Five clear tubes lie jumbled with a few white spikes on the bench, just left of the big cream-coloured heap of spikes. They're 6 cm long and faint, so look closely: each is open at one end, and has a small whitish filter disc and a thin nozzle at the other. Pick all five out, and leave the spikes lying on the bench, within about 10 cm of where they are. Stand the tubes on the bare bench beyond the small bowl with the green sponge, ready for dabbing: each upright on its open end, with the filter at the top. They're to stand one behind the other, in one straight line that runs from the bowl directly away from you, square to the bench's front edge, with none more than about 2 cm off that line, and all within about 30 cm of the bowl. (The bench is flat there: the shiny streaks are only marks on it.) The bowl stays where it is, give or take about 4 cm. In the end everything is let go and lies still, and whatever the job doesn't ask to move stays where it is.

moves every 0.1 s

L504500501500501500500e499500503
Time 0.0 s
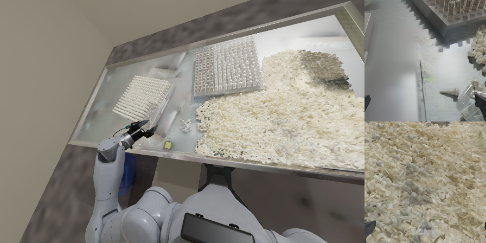C562 R623632252467559574592501540082e594585148 L409632307543558570586497449083e381607187

L515501505499504499500e496498510
L530503509497509499500e492496521
L543505511496512499500e489493532
L553506510495515500500e488489539
L559509507493518502500e488483546
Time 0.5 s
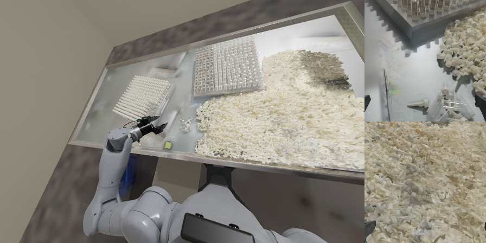C562 R623632252467559574592501540082e594585148 L429635311556562556575492434083e377603200

L559512503491518504500e491476551
L554515498490518507500e494469552
L545518492490517511500e499463551
L532520490490515514500e504457548
L518522487489513517500e510453544
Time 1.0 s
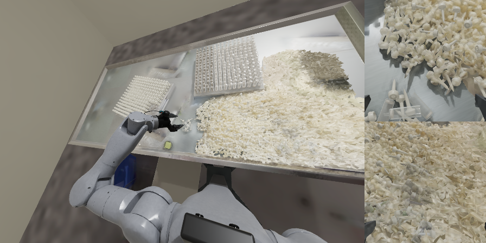C562 R623632252467559574592501540082e594585148 L452644307556579525554488417083e376586224

L504521488489509519500e514449538
L487517492492506521500e518445530
L477511495494503521500e521448522
L470507497495500520500e522453515
L468502499496499518500e522459510
